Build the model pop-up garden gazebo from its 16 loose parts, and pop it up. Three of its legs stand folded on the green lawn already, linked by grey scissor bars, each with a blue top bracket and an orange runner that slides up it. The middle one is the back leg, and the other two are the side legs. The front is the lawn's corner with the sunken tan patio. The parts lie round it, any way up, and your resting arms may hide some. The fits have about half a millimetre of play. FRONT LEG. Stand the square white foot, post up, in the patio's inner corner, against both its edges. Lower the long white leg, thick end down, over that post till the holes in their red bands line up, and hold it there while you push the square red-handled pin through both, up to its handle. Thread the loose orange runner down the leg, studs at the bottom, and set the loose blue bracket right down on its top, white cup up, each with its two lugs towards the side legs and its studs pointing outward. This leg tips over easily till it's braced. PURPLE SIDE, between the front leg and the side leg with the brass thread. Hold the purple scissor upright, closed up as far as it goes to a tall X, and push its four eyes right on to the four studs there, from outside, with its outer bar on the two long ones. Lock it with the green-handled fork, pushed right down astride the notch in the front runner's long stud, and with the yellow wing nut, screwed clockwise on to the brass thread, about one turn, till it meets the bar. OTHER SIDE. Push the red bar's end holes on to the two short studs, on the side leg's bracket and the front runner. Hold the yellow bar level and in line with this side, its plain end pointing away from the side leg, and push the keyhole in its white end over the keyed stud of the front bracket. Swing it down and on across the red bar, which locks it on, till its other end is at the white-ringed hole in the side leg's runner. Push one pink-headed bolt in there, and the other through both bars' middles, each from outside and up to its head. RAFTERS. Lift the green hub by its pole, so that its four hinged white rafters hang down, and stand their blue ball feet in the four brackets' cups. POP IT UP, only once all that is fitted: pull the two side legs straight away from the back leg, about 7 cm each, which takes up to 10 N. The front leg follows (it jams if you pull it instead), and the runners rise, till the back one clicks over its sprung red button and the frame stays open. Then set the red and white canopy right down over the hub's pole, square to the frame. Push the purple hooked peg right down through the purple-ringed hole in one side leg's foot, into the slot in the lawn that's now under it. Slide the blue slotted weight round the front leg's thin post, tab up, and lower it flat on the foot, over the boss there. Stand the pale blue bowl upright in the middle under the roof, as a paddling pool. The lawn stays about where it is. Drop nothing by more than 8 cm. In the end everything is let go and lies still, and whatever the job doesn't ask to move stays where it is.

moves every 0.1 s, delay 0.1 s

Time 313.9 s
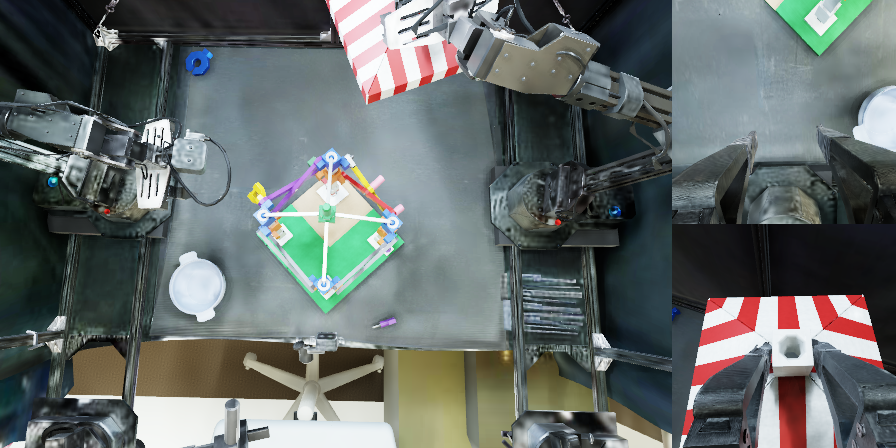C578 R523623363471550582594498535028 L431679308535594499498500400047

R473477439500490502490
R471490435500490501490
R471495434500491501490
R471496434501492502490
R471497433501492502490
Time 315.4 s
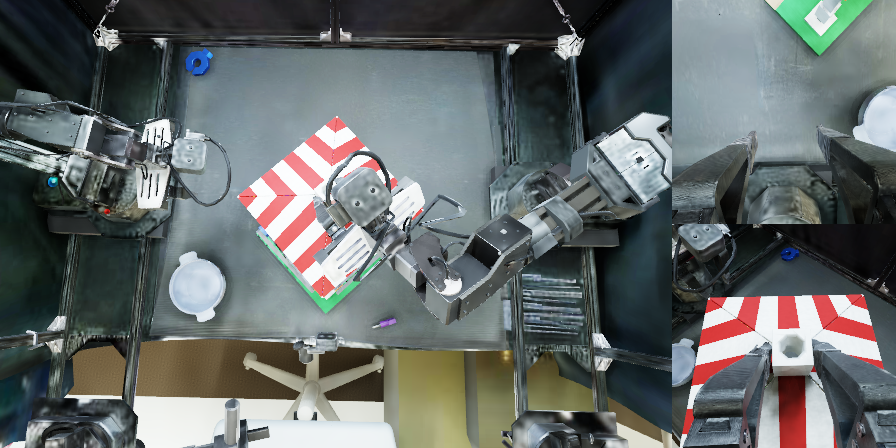C578 R494632290443550565575500566028 L431679309535594499498500400047

R497510498
R498503499
R498499500
R498498500
R499499499
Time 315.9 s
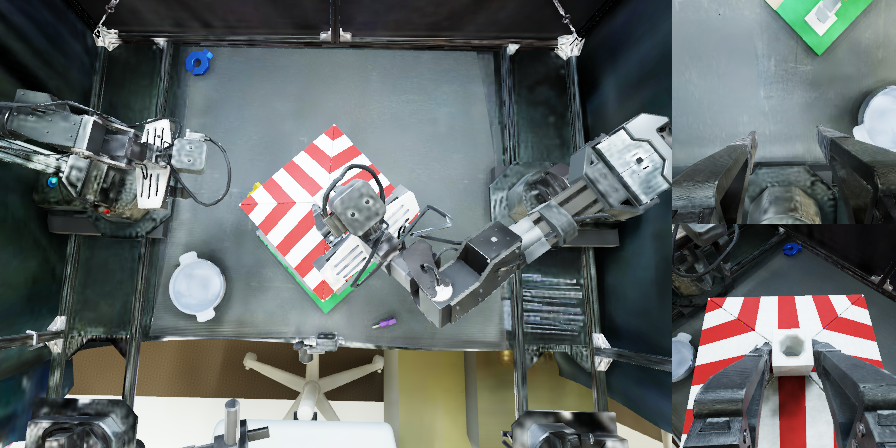C578 R493636289443551565575498567028 L431679309535594499498500400047

R498499500
R499498499
hold
hold
hold
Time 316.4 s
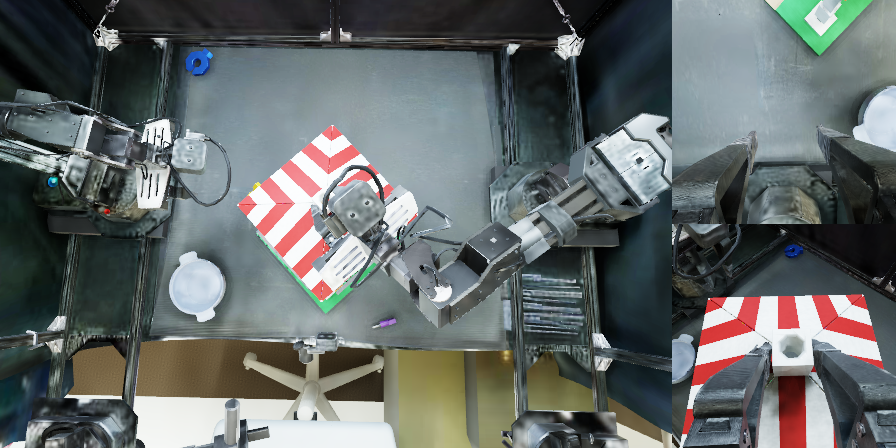C578 R493636289442550565574499567028 L431679309535594499498500400047

R500502500
R500505501499500501490
R501505501
R501501501
R502497501
R502496501
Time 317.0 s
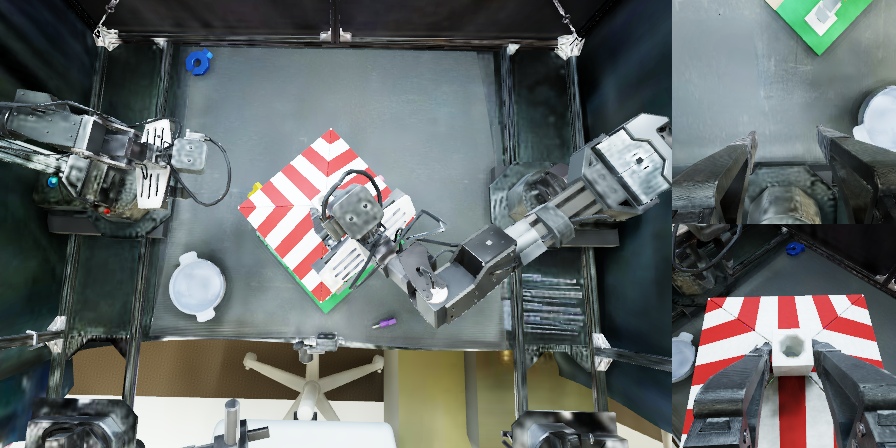C578 R492638288442550565574499567028 L431679309535594499498500400047

R502496502
R502496501
R501496502
R501499501
hold
hold
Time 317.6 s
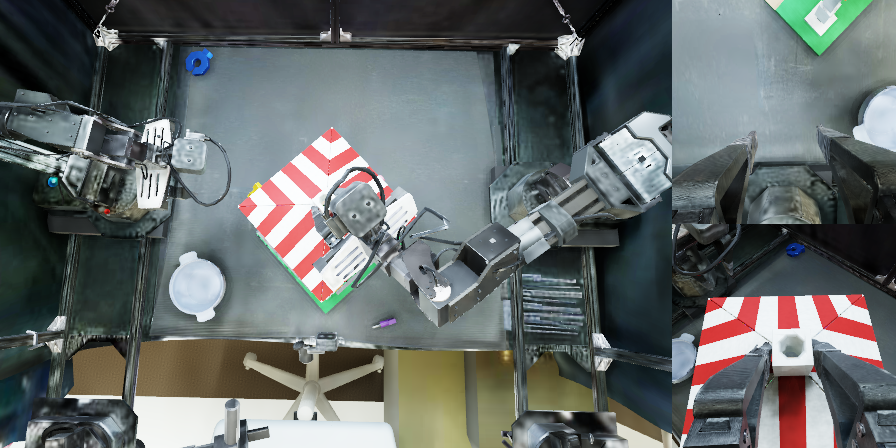C578 R493638288442550564574500567028 L431679309535594499498500400047

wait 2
R500502500
R500504501
R500504500
R499505500
R499505500501501501490
R499505500
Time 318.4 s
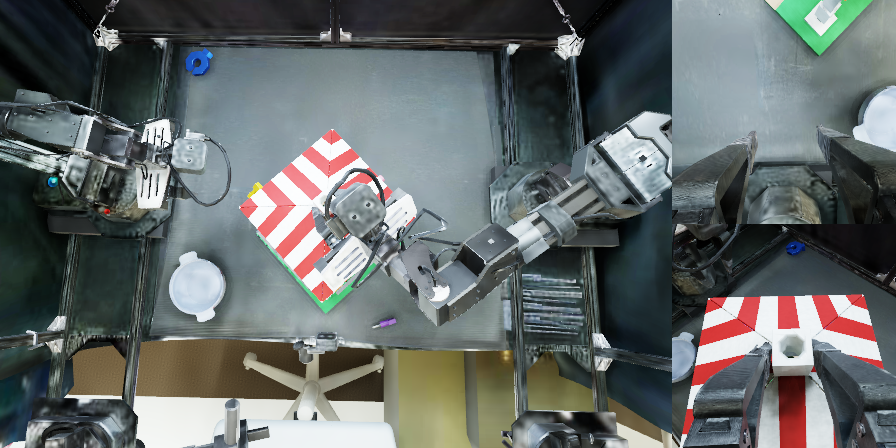C578 R493639289442550564574501567028 L431679309535594499498500400047

R500507500
R500508499
R499506499
R499507499
R499507499
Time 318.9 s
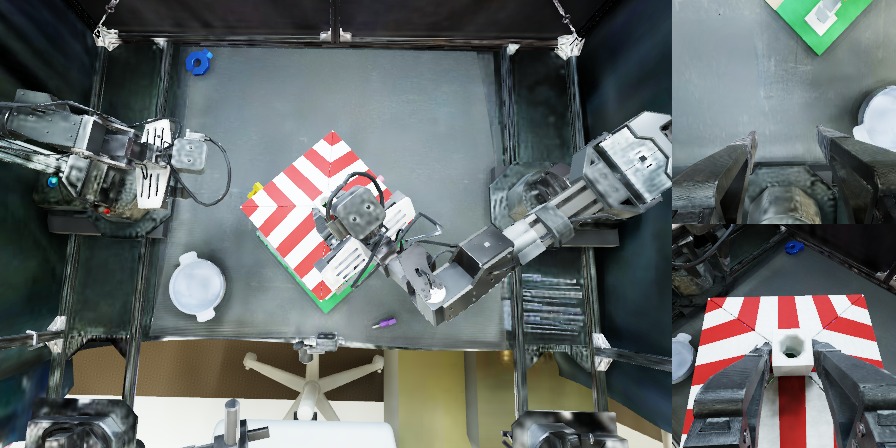C578 R493642289442549565575501566028 L431679309535594499498500400047

R499506499
R499506499
R500508499
R500506500
R500506499
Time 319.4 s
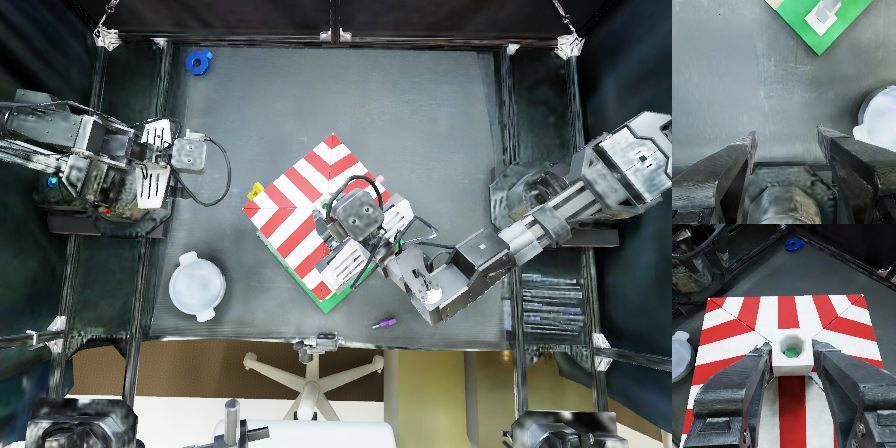C578 R493645289442549565575501566028 L431679309535594499498500400047

R499507500
R499505499
R499507499
R499507500
R499506499
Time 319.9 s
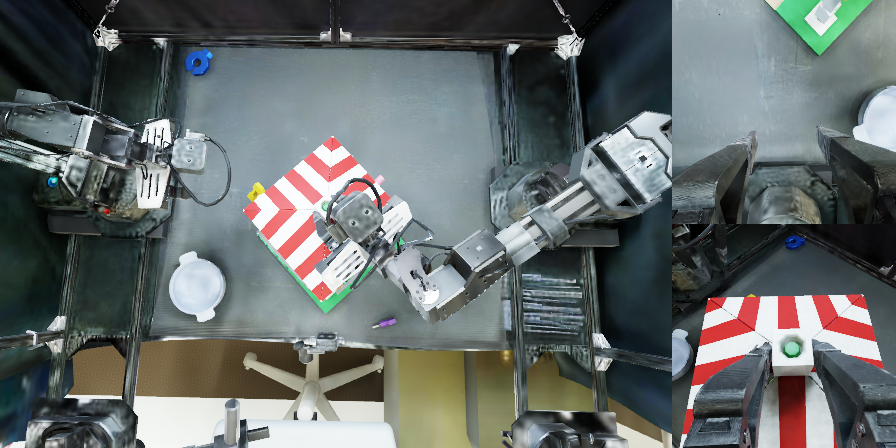C578 R493647289442549565575501566028 L431679309535594499498500400047

R500507500
R499508500
R500507500
R500504500
R499503500
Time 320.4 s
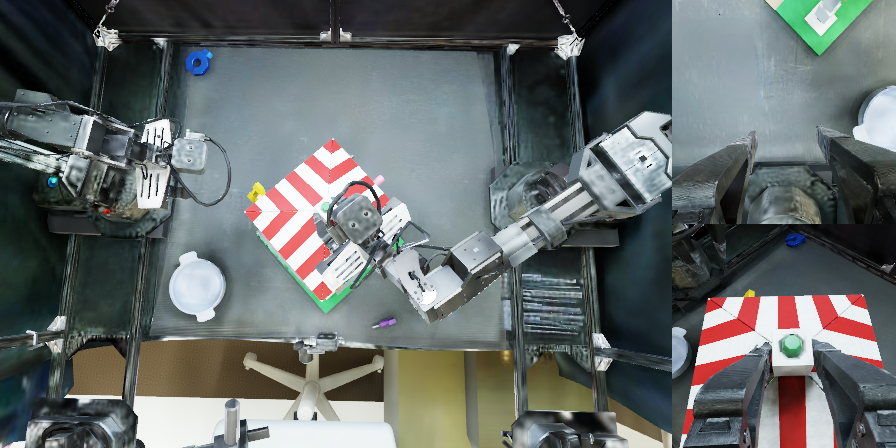C578 R493650289442549565575501566028 L431679309535594499498500400047

R499503500
R500502499
R500503499
R500503499
R500503499
hold
R499502500
R500502499
hold
hold
hold
R500502499
R500502499
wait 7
R499500500500499499520
R499502500500500499520
R500500500500500500517
R500496501
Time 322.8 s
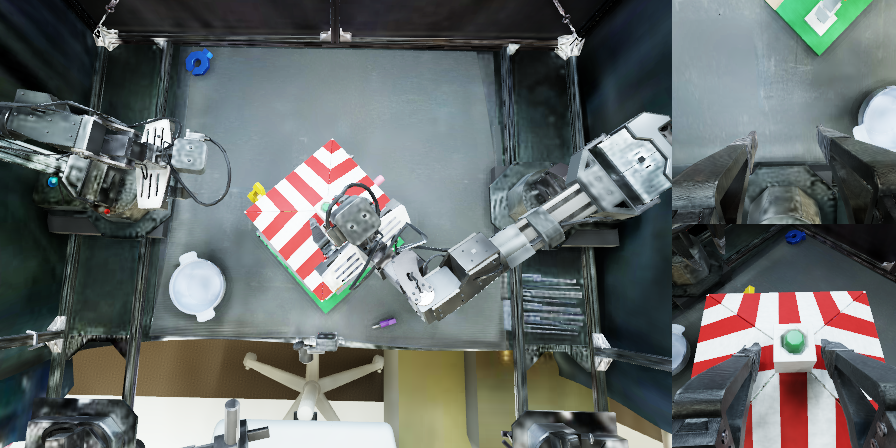C578 R493651288442550565575500566046 L431679309535594499498500400047

R500496502
R500495502
R500496501
R505493496
R509490491
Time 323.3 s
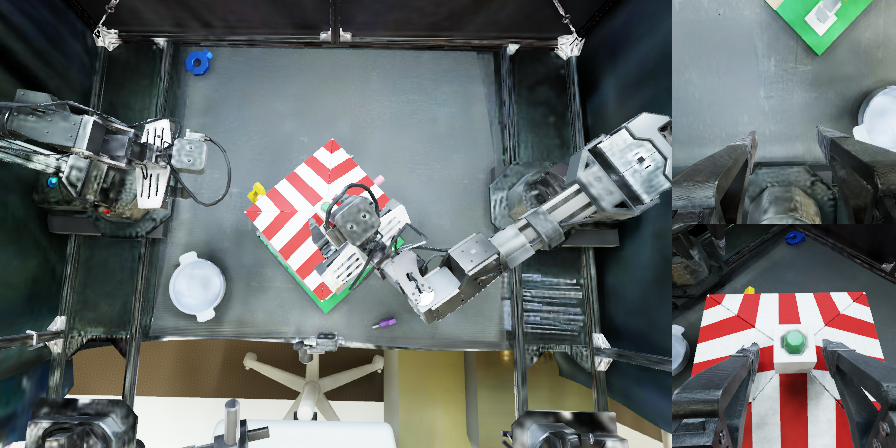C578 R493651288442549565575500566047 L431679309535594499498500400047

R520490479501498499490
R529490469502495498490
R537503462505490494494
R543518460508487491500
R545532460511484492500
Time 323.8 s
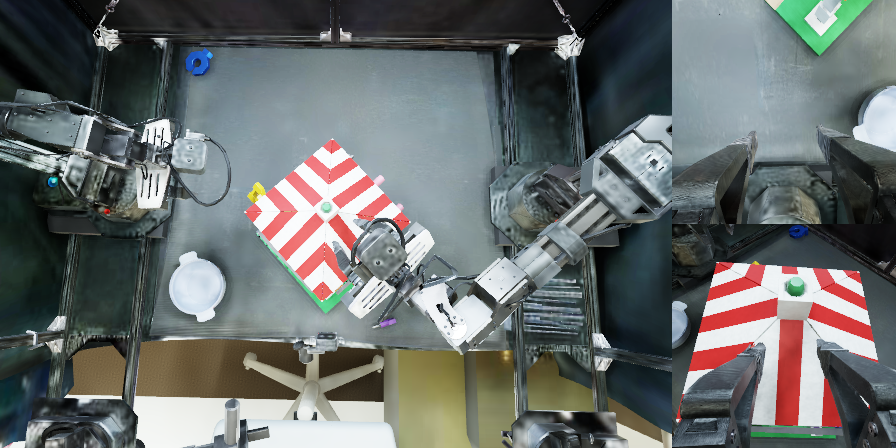C578 R503651277440549563569492572038 L431679309535594499498500400047

R545541461513481493500
R540547466514478500500
R535550471514475507500
R527551475510471512500
R522550478506469513500
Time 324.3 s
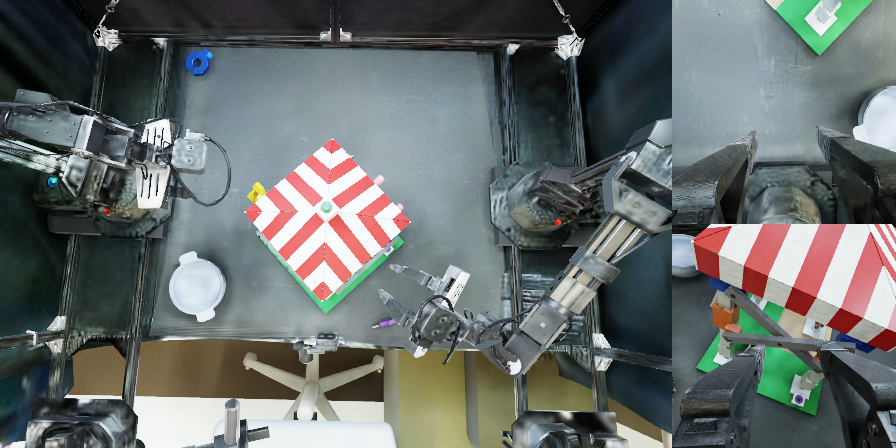C578 R520672260422538550543474587038 L431679309535594499498500400047

R520552479500467510500
R521556478497466505500
R524563476494467498500
R526568475492468492500
R526567479491474486500
